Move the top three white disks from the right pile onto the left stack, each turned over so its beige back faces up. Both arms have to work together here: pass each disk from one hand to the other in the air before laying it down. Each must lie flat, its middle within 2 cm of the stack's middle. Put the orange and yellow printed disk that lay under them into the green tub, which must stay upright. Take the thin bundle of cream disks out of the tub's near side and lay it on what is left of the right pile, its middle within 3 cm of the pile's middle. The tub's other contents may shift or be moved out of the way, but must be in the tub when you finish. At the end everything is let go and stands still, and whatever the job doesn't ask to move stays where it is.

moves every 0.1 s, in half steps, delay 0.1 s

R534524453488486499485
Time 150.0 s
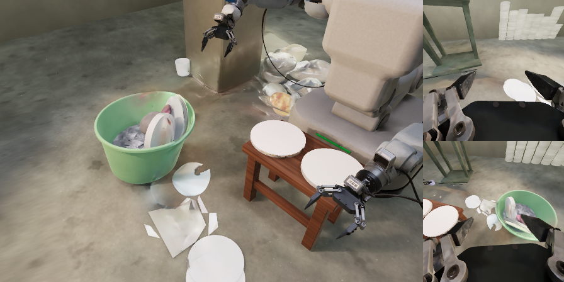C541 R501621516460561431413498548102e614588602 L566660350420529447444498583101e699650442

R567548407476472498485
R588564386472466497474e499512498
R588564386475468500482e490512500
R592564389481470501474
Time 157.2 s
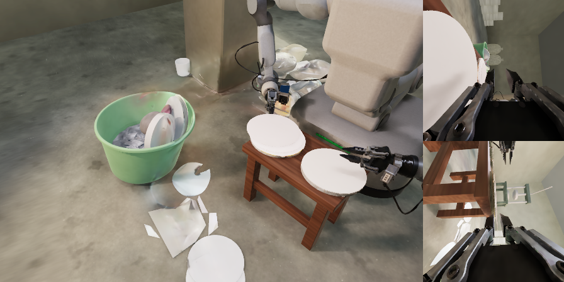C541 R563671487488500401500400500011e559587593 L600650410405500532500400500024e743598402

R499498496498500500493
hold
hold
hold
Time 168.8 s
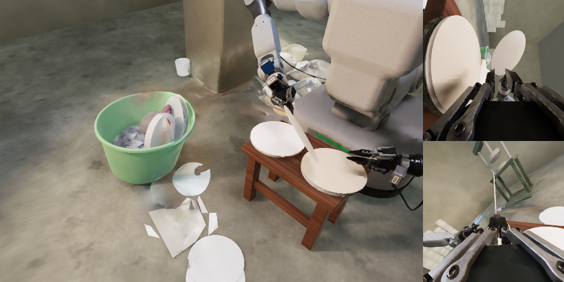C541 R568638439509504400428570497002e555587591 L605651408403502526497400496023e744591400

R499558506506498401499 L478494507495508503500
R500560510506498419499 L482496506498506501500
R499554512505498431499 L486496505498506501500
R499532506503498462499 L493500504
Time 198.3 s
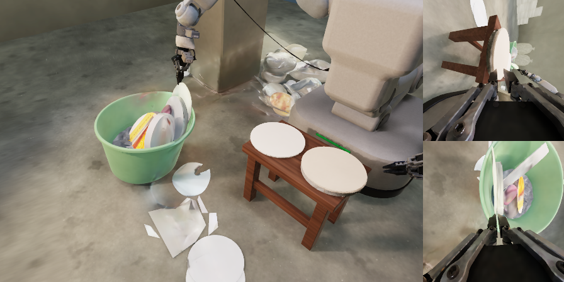C541 R464663540482593469415469457005e539527566 L633660400414542529460409514015e752565411

R545380501515504508496e582386471
R548380498516506508496
R552378490518506509496
R554382489520508511496
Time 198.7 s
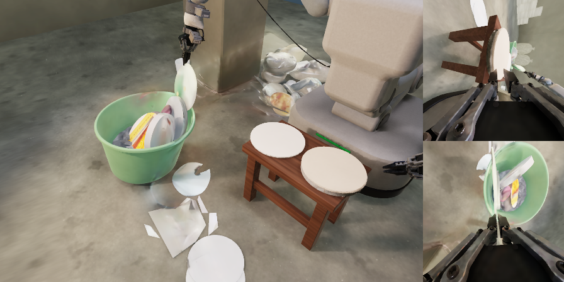C541 R472640540476595481415469457005e555505558 L633660400414542529460409514015e752565411

R559414469506496518496
R564444452490484524496
R578484437475476525496
R578502427468468527496
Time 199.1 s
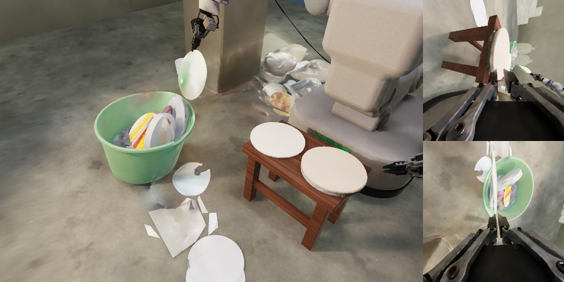C541 R483624533463590479424457451005e574493556 L633660400414542529460409514015e752565411

R589530417461462523496e551548601
R592546412457460522496e522572611
R596558406454460519496
R598564405454458519496
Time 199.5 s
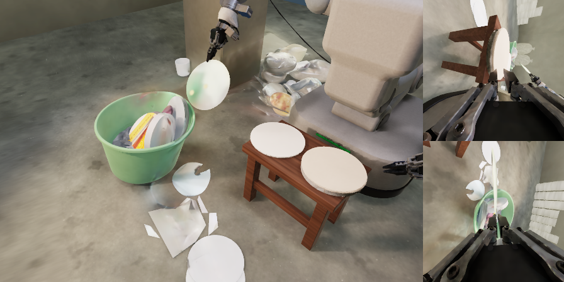C541 R499630517458573446450432447005e581503573 L633660400414542529460409514015e752565411

R599566409451460516496
R600566414449464516496
R595564425451468516496
R598562430452468517496e380650509
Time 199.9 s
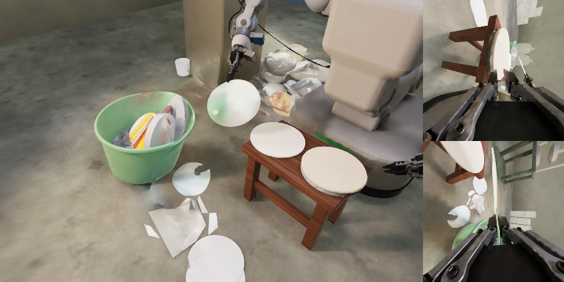C541 R520642497472542414476410464005e567528588 L633660400414542529460409514015e752565411

R591556440456472520496e386650488
R591556451460476519496
R575548463467482516496
R561538470474486514496
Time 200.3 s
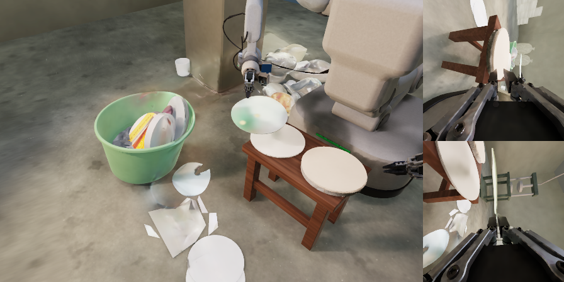C541 R538651483486509401495400492005e547557587 L633660400414542529460409514015e752565411

R532524487488494507496
R511512499
R499502504
hold
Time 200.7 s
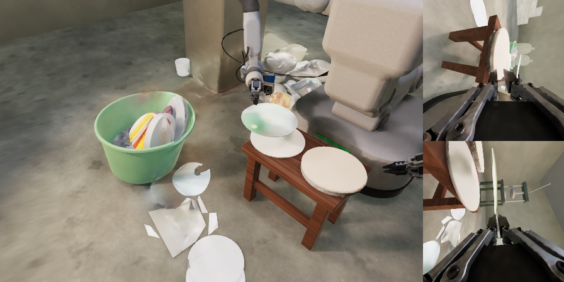C541 R544655480490500400500400500005e542569584 L633660400414542529460409514015e752565411

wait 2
R509510496502500500496
R521520489506500501496
R541538477509500498496
R553546470509498496496
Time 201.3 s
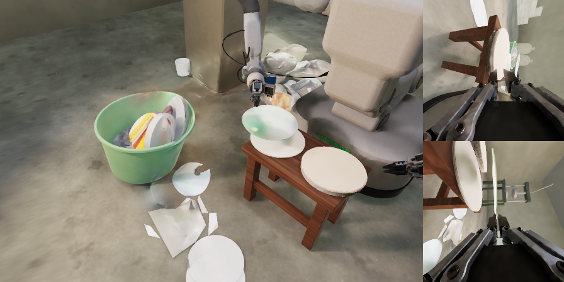C541 R546658479489503401501400497005e542571583 L633660400414542529460409514015e752565411

R543546476507498498496
R526542486
R514536493505500497514
R509526498509500498500
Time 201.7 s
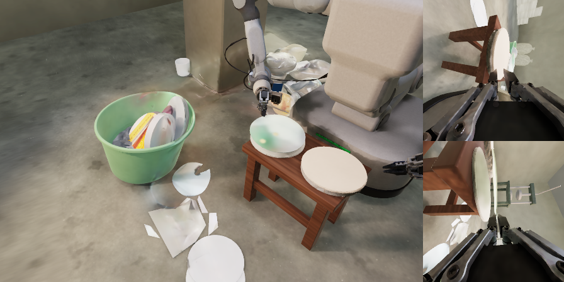C541 R553666475490507401500400493005e540576581 L633660400414542529460409514015e752565411

R504512499525500498505
R503502497540500496500
R500486494543500494504
R499480487542500496505
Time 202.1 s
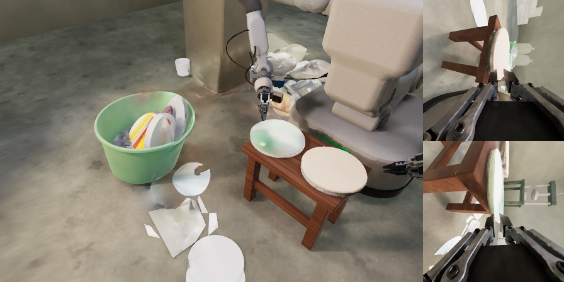C541 R554671477490530405497405470013e543568584 L633660400414542529460409514015e752565411

R501480504527500499500
R504478517511498499500
R505484545500498500500
R504476557489500501500e500466492
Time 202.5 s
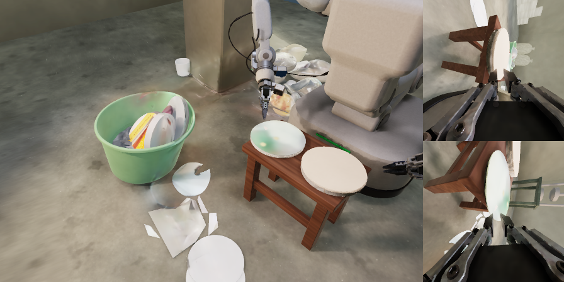C541 R554668479491545411495411455017e549554588 L633660400414542529460409514015e752565411

R507462562489500501500e502452490
R506448559494500500500
R502450540
R506462524
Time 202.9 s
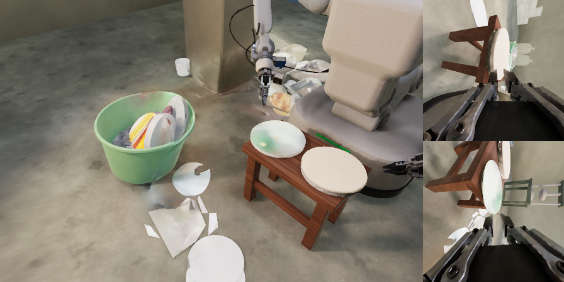C541 R554659490491539408496408461017e551544587 L633660400414542529460409514015e752565411

R506478508
R503492503
hold
hold
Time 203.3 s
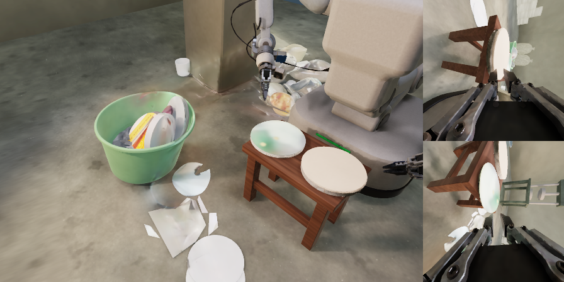C541 R555655492491539408496408462017e553539586 L633660400414542529460409514015e752565411

hold
hold
hold
hold
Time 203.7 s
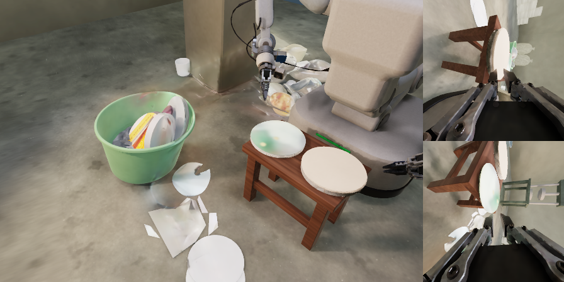C541 R555655492491539408496408462017e553539586 L633660400414542529460409514015e752565411

hold
hold
hold
hold
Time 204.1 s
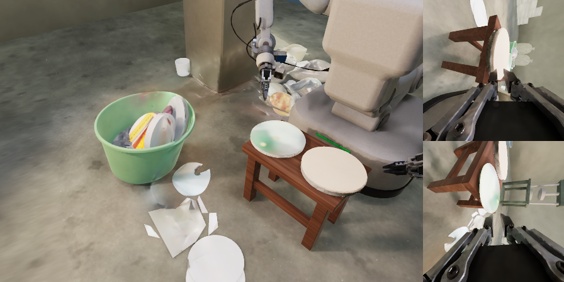C541 R555655492491539408496408462017e553539586 L633660400414542529460409514015e752565411

hold
hold
hold
hold
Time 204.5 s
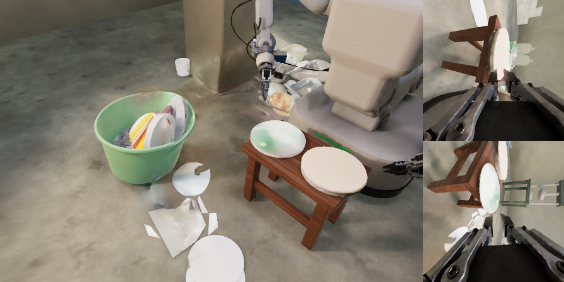C541 R555655492491539408496408462017e553539586 L633660400414542529460409514015e752565411

done
